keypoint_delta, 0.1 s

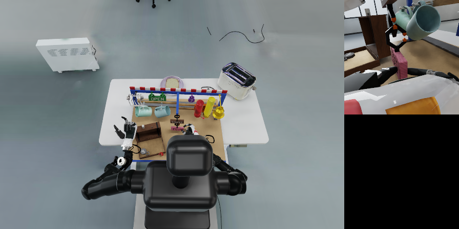R 74 1219 599, -94 9 33, 34 8 94, 12, tips -43 125 186, -51 167 198, -51 123 149, -71 125 142, -93 128 136. L -318 1014 545, -63 -67 39, 49 5 87, 62, tips -1 123 174, 1 206 183, 17 140 131, 32 150 122, 53 158 115. Camera 1299, 0 86 51, 100 0 0

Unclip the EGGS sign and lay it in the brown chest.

R507480510505523501495516479t500500500i500500500 L500500500502500504497499496t500500500i500500500l500500500
